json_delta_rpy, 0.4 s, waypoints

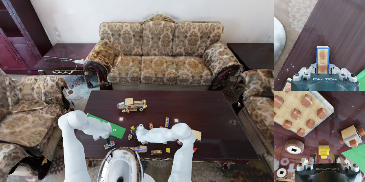R 615 30 37, 61 34 -72, -48 88 0, 43. L 454 240 19, 1 0 -100, 87 49 0, 31. Camera -81 -59 1262, 70 4 -71, 3 -100 -3

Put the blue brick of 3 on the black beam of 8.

{"right": {"position": {"x": -0.3, "y": -18.8, "z": 17.4}, "grip": 0.43}, "left": {"position": {"x": -1.3, "y": -2.2, "z": 15.5}, "rotation": {"roll": 0.0, "pitch": 0.0, "yaw": 4.3}, "grip": 0.00}}
